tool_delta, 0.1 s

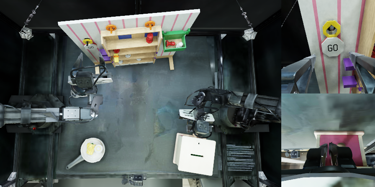R 241 789 -85, -12 65 -75, 99 1 -16, 0. L -177 598 206, -7 6 100, 100 2 7, 58. Camera 855, 1 99 11, 100 -1 0

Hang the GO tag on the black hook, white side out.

R500500500 L502501466499500499501
